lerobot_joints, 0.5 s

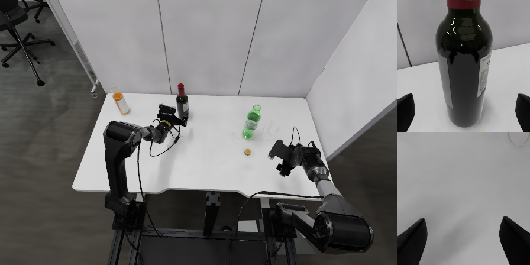R joints -5 63 -32 -5 43 -59, 219 -329 130, 35 -3 -94, 78 -53 32, 69. L joints -19 114 -49 -1 -41 1, 474 153 108, 89 -29 -36, -31 -95 0, 97. Camera -186 9 937, 55 3 -84, 5 -100 0
{"right_j1.pos": -5.1, "right_j2.pos": 63.1, "right_j3.pos": -31.8, "right_j4.pos": -4.5, "right_j5.pos": 42.7, "right_j6.pos": -59.5, "right_grip.pos": 70, "left_j1.pos": -19.3, "left_j2.pos": 114.1, "left_j3.pos": -48.8, "left_j4.pos": -0.5, "left_j5.pos": -40.7, "left_j6.pos": 0.6, "left_grip.pos": 98}

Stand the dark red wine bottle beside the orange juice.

{"right_j1.pos": -5.1, "right_j2.pos": 63.1, "right_j3.pos": -31.8, "right_j4.pos": -4.5, "right_j5.pos": 42.7, "right_j6.pos": -59.5, "right_grip.pos": 70, "left_j1.pos": -19.0, "left_j2.pos": 124.3, "left_j3.pos": -65.7, "left_j4.pos": -0.2, "left_j5.pos": -34.0, "left_j6.pos": 0.4, "left_grip.pos": 86}
